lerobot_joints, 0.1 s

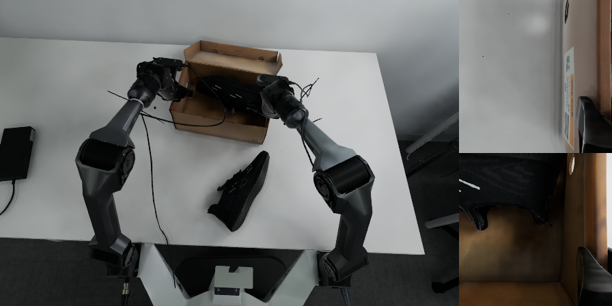R joints 30 114 -99 -14 60 41, 444 -113 120, 36 -6 -93, -13 -99 2, 10. L joints -15 116 -102 1 56 -5, 492 195 115, 36 -6 -93, -14 -99 1, 11. Camera -48 8 882, 41 0 -91, 4 -100 2
{"right_j1.pos": 29.6, "right_j2.pos": 113.8, "right_j3.pos": -99.3, "right_j4.pos": -14.0, "right_j5.pos": 59.8, "right_j6.pos": 41.5, "right_grip.pos": 10, "left_j1.pos": -15.5, "left_j2.pos": 115.8, "left_j3.pos": -101.8, "left_j4.pos": 1.3, "left_j5.pos": 55.9, "left_j6.pos": -4.8, "left_grip.pos": 11}

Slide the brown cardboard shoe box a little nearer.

{"right_j1.pos": 25.2, "right_j2.pos": 115.6, "right_j3.pos": -101.5, "right_j4.pos": -7.9, "right_j5.pos": 57.6, "right_j6.pos": 25.6, "right_grip.pos": 0, "left_j1.pos": -19.5, "left_j2.pos": 110.2, "left_j3.pos": -92.5, "left_j4.pos": 8.1, "left_j5.pos": 54.1, "left_j6.pos": -21.2, "left_grip.pos": 0}
